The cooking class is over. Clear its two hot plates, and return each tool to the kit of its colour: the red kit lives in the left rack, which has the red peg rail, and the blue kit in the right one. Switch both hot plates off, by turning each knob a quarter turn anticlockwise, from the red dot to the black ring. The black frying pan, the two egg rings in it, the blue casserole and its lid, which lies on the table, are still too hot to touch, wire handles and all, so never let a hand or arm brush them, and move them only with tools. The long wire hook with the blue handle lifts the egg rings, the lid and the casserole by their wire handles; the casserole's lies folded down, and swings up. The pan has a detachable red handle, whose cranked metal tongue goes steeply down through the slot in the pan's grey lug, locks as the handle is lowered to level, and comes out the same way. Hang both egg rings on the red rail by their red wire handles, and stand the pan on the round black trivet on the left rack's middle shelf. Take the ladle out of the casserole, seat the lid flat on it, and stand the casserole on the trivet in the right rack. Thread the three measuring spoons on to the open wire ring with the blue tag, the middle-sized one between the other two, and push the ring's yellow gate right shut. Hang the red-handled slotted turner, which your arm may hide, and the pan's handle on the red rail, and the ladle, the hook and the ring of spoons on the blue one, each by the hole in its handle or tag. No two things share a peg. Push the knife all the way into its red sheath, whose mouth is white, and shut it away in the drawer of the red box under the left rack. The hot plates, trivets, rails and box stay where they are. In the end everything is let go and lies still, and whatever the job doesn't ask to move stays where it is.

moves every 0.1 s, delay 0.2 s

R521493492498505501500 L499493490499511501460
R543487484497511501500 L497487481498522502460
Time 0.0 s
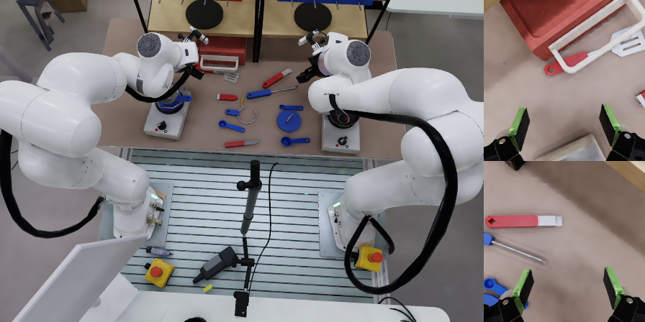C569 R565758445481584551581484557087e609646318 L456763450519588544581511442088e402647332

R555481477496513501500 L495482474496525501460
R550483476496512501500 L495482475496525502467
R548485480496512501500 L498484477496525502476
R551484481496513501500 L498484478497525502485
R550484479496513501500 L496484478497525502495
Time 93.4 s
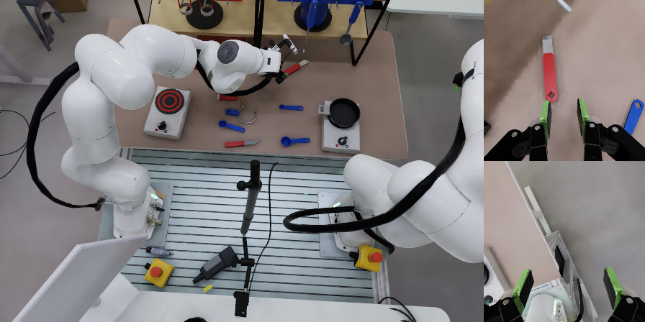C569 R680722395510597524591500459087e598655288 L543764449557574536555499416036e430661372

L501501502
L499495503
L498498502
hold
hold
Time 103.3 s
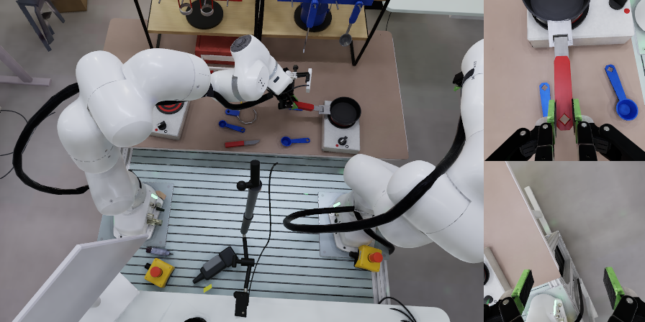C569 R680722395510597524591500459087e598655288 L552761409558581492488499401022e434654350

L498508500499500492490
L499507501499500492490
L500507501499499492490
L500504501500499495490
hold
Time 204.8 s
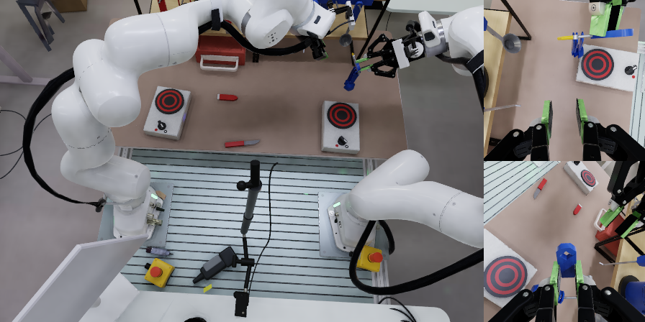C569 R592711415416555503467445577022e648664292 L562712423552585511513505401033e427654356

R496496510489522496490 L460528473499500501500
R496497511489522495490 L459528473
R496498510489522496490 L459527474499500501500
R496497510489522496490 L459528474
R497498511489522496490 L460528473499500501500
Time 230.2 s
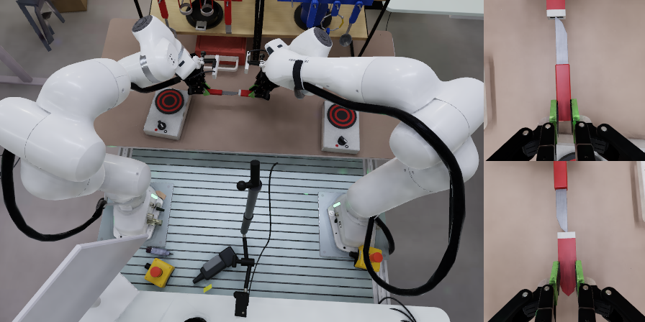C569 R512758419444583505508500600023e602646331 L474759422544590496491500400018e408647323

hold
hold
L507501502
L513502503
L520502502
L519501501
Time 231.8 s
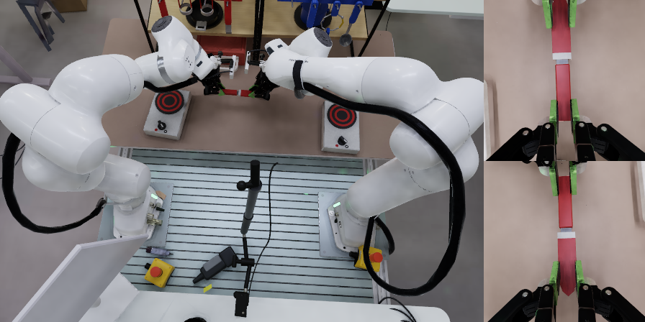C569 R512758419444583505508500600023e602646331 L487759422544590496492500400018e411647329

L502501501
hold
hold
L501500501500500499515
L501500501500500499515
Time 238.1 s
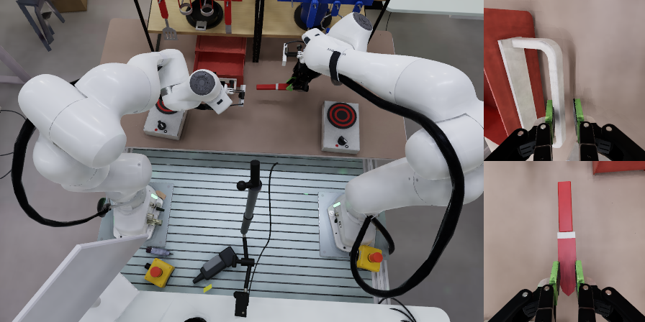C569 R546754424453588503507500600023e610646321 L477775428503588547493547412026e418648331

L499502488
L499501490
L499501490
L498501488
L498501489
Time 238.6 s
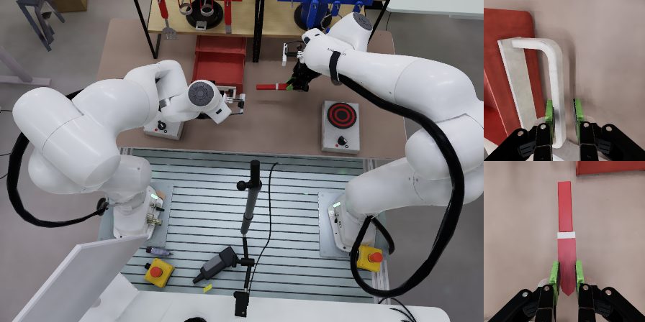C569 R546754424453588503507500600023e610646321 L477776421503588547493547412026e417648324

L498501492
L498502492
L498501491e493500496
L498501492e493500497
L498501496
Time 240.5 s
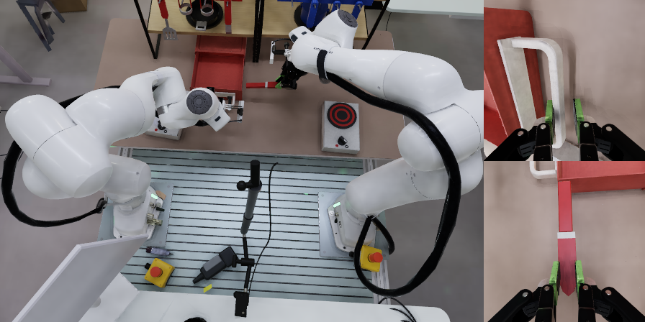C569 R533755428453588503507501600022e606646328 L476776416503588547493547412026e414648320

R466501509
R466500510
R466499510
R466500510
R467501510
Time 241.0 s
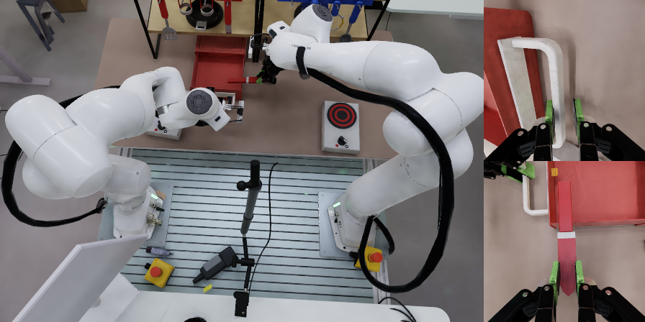C569 R517755432453588503507501600022e600648337 L476776416503588547493547412026e414648320

R466499509
R466499509
R466500510
R467501510
R472511510
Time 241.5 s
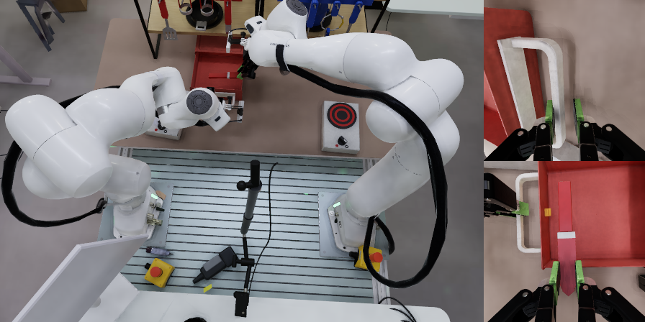C569 R498755438453588503507501600022e592652348 L476776416503588547493547412026e414648320

R478521510
R488517507
R495516505
R500514502
R501518502
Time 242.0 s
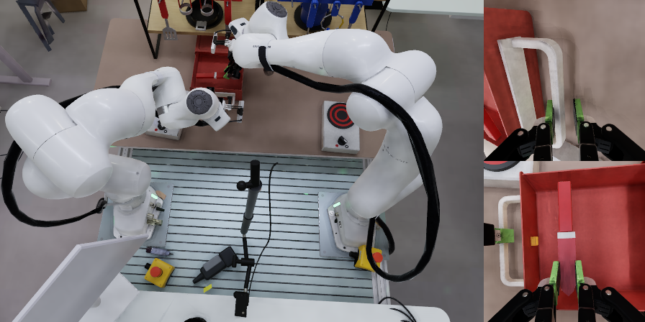C569 R489762442453588503507501600022e585657357 L476776416503588547493547412026e414648320

R499517503
R499511502
R499509501
R499509501
R499507501
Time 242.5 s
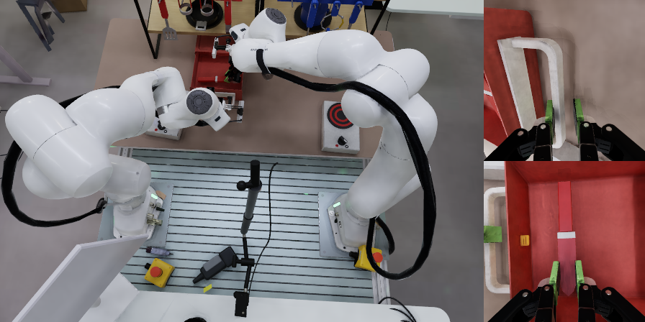C569 R490770443454588503507501600022e583659359 L476776416503588547493547412026e414648320

R499506501
R499506500
R499506500
R499506500
R499503500
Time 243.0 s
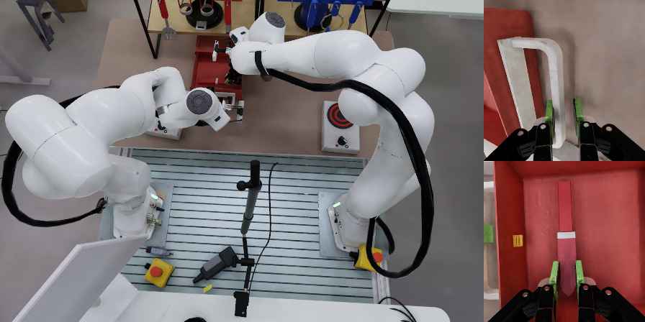C569 R490774443453588503507501600022e582660361 L476776416503588547493547412026e414648320

hold
hold
hold
hold
hold
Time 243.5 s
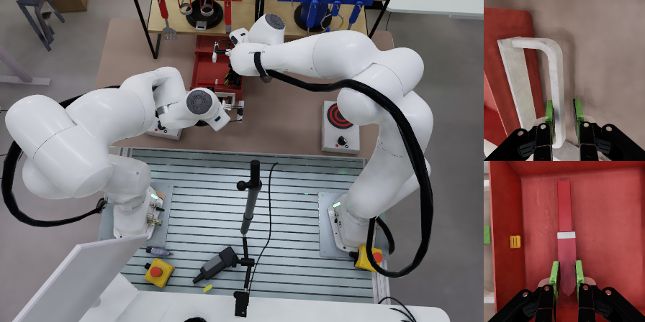C569 R489775443453588503507501600022e582660361 L476776416503588547493547412026e414648320

hold
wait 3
R500500500500500500514 L500500500500500500524
R500500500500500500511 L500500500500500500524
R500500500500500500511 L500500500500500500522
L500499501500500500513
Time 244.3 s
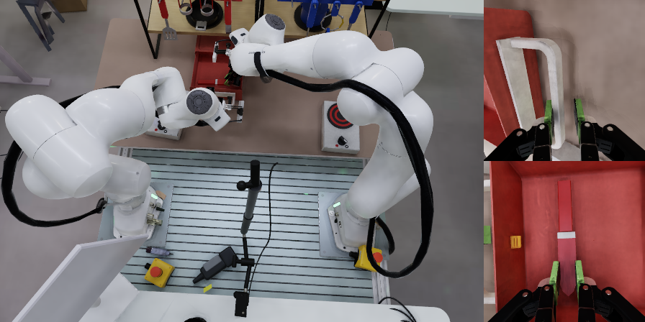C569 R489775443453588503507500600030e582660361 L476776416503588546493547412037e414648320

hold
hold
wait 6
R500485499
R500470497
R501460494
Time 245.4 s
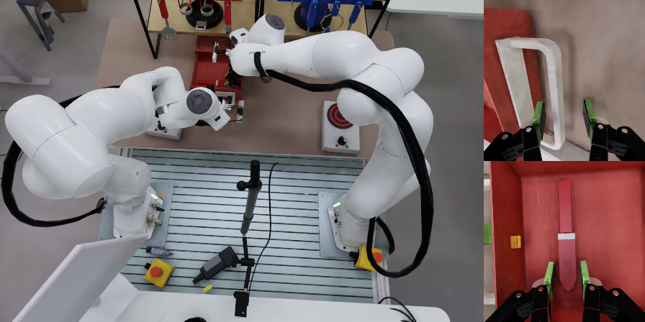C569 R489774443453588503507500600034e582659360 L476776416503588546493547412050e414648320

R502478496
R507485495
R511480493
R512469490
R521480485
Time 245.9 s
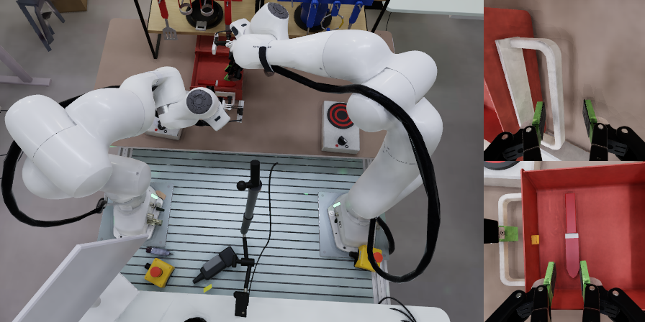C569 R490761441453588503507500600034e586655354 L476776416503588546493547412050e414648320

R529498484
R534503483
R532495483
R532494483500501499500
R533497484
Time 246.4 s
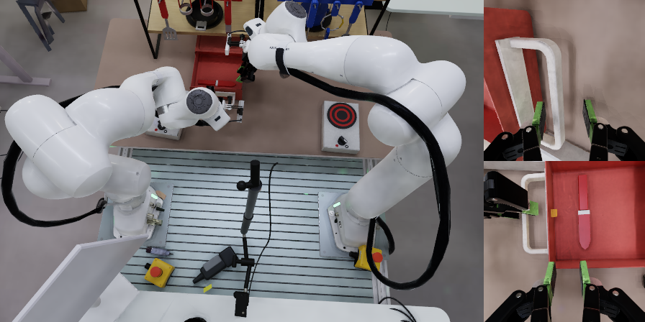C569 R504753432453588503507500600034e596649342 L476776416503588546493547412050e414648320

R534496486500502498500
R534494487500504497500
R534493488500505496500
R534493489499505496500 L501497501
R536493491499506496500 L501493502e492499501
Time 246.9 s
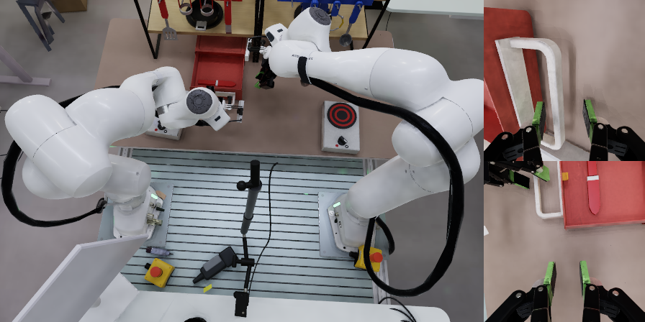C569 R521750424456590505513500599034e605646328 L476776416503588546493547412050e414648320

R536492491499507495500 L500491503e490499500
R521495494500504496500 L499495502
R520495494500503496500 L500497505
R527495494499505496500 L500497509
R538492491499507495500 L500496513
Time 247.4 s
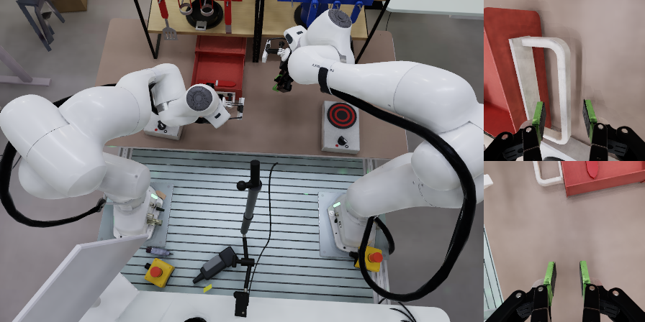C569 R534747420462592507521501598034e612646316 L476773417503588547493547412050e411648321

R523493492500504497500e504503477 L500499508
R521496494500504496500e500503481 L501502511
R527496494499506496500 L501502517
R538491491499507495500 L501503524
R523493493500503497500 L502503514
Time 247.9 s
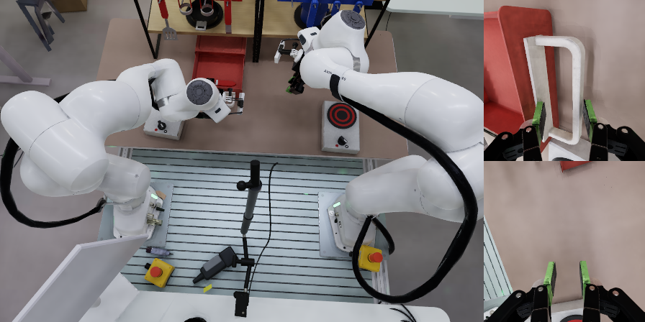C569 R548744416468594509531501595034e614648306 L476772423503588547493547412050e413648324

R520496494499503496500 L502502512
R527496495499506495500 L502501515
R538491492499507494500 L501503523
R523493493500504497500 L501504515
R507500498 L502503517
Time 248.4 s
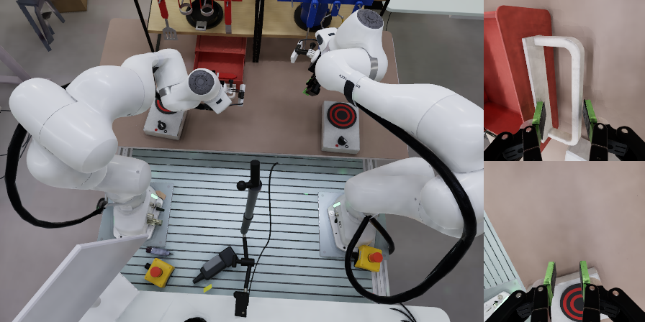C569 R563740411475596511540500592034e616651297 L477773432503588547493547412050e415647333

R499503502 L502501524
R500501502 L502503534
L502505535
L502504531
L502502528
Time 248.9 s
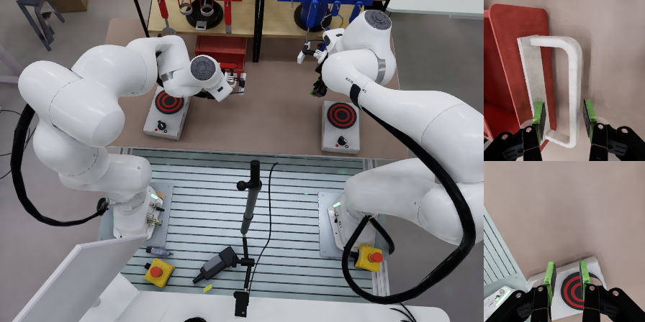C569 R564740411476596510541500591034e617652293 L478774445503589546493546412050e416648346

L502502519
L501502515
L501501514
L501502516
L501502510
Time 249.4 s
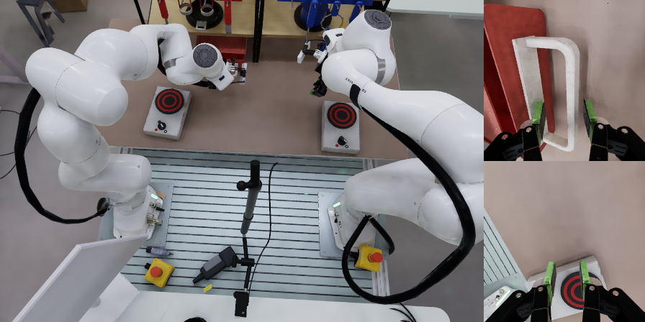C569 R565740411476597511541500591034e617652293 L478775455503588547493547412050e416650356

L501502507
L501500507
L501501509
L501501506
L500502505
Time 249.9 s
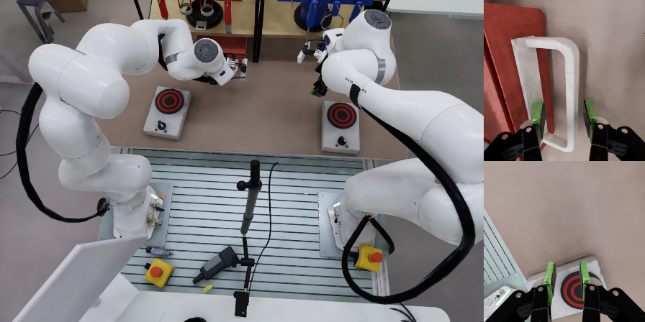C569 R565740411476597511541500591034e617652293 L479775459503588547493547412050e415652360

L500501506
L501501509
L501501507
L500501503
hold
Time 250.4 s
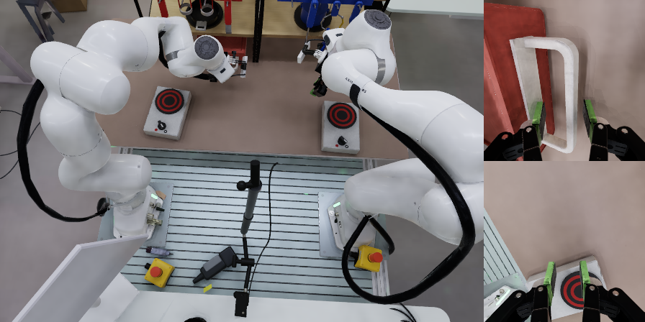C569 R565740411476597511541500591034e617652293 L479776462503589546493547412050e415652362

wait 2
L500495491
L500489482
L497475474
L495467474499499499500
L485469473494498498500
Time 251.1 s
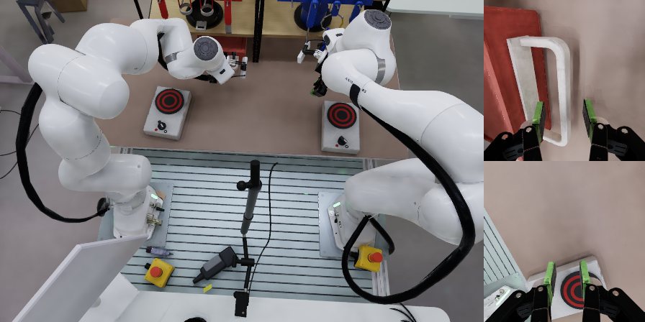C569 R565740411476597511541500591034e617652293 L479771456503588547493547412050e415651355

L486485480493499499500
L482485478491498498500
L479484477491497497500
L475480473490498497500
L477483474491498498500
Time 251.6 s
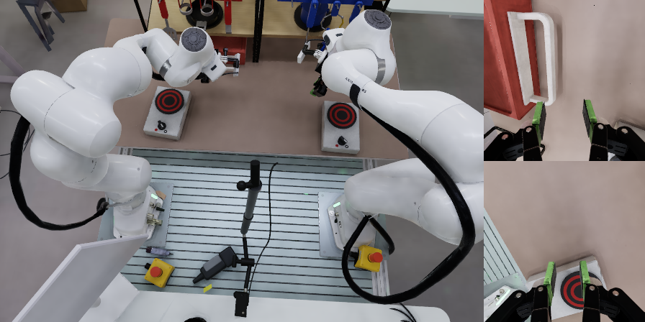C569 R565740411476597511541500591034e617652293 L471761447503592538498538408050e414647335

L479486477491498498500
L479484477491498497500
L478483475491498497500
L478484476491498497500
L478485477491498498500
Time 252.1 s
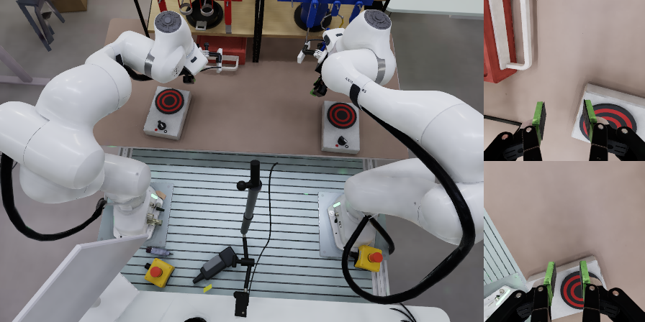C569 R565740411476597511541500591034e617652293 L458751435505597523503523403050e407648319

L481486479491498498500
L489490486494499498500
L492492489496499498500
L491494489496499498500
L490492488496499498500
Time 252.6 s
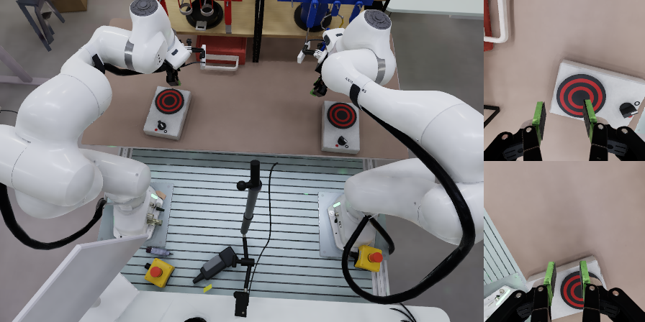C569 R565740411476597511541500591034e617652293 L447745426507599509508509401050e403650310

L493493490496499499500
L495496493497499499500
L496496495498500499500
L496496495498500499500
L497496494
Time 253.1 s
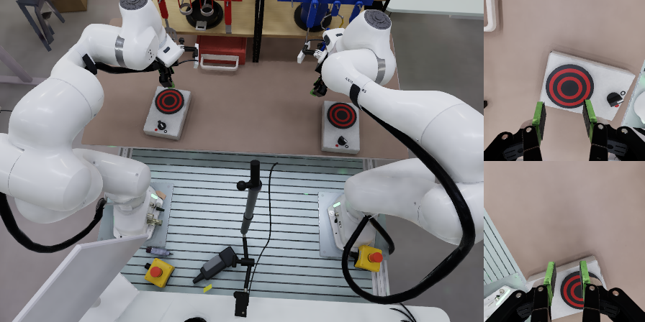C569 R565740411476597511541500591034e617652293 L442742422508600504510503401050e401651307

L497496495498499499500
L496497494
L498498496
hold
hold
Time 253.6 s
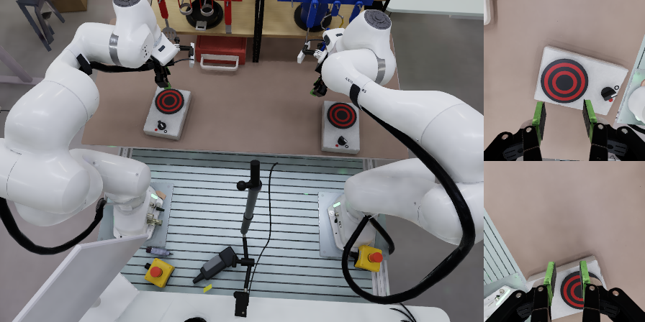C569 R565740411476597511541500591034e617652293 L440740420509600502511501401050e400652306

hold
hold
hold
hold
hold
hold
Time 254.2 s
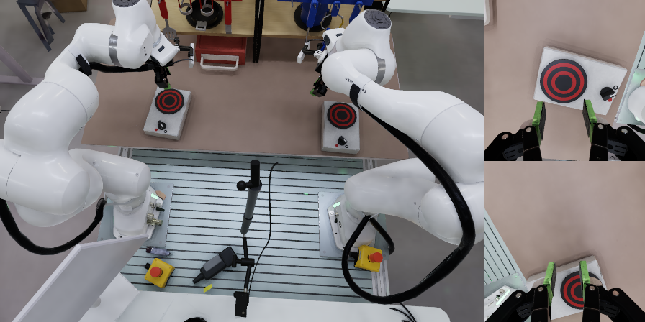C569 R565740411476597511541500591034e617652293 L440740420509600501510500401050e400652306

hold
hold
hold
hold
hold
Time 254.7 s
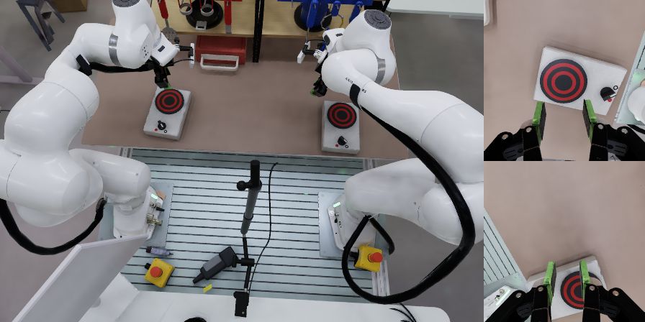C569 R565740411476597511541500591034e617652293 L440740420509600501510500401050e400652306

hold
hold
hold
hold
hold
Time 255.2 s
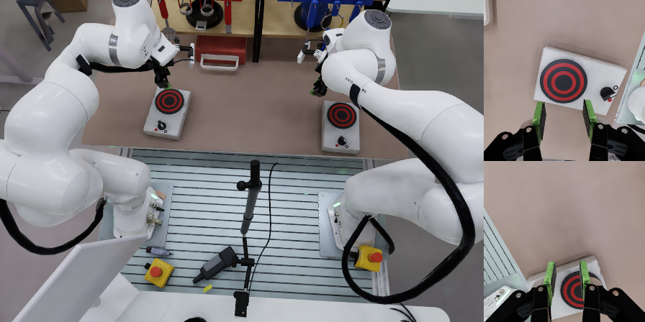C569 R565740411476597511541500591034e617652293 L440740420509600501510500401050e400652306

done
